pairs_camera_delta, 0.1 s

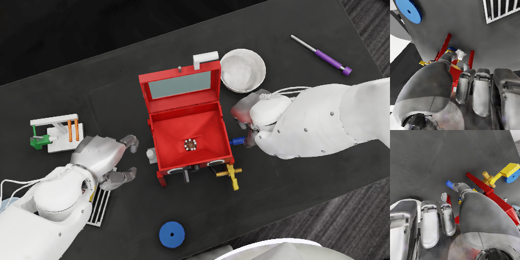R 122 9 922, 13 46 88, 16 87 -47, 28, tips -51 -76 198, -46 -109 197, -24 -75 100, -4 -78 94, 14 -85 84. L -144 69 872, 30 19 93, -4 -98 21, 32, tips -47 76 198, -47 118 198, -22 76 100, -2 78 94, 15 87 84. Camera 964, 0 -31 -95

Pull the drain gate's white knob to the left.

R: position x=+0 y=+0 z=+0 grip=+2 thumb thumb_x=+0 thumb_y=-1 thumb_z=+0 index index_x=+0 index_y=+1 index_z=+0 little little_x=+0 little_y=+0 little_z=+0 | L: position x=+14 y=-7 z=+19 rotation rx=-1.1 ry=+10.8 rz=-9.8 grip=+2 thumb thumb_x=+0 thumb_y=+1 thumb_z=+0
